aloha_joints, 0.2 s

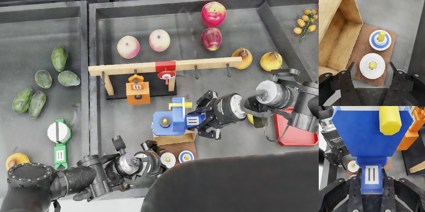R joints 71 -21 -22 68 61 1 -30, 344 -52 209, 0 62 -79, 100 0 0, 39. L joints -35 3 2 -60 -47 18 -1, 261 21 40, 21 -46 -86, -91 -41 0, 66. Camera 101 48 1053, 33 0 -94, -1 -100 0
[-0.604, 0.054, 0.042, -1.048, -0.827, 0.315, -0.016, 0.75, 1.231, -0.358, -0.378, 1.193, 1.071, 0.019, -0.517, 0.45]

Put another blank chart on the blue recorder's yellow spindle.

[-0.599, 0.038, 0.047, -1.019, -0.823, 0.300, -0.008, 0.76, 1.231, -0.358, -0.378, 1.193, 1.071, 0.019, -0.517, 0.00]
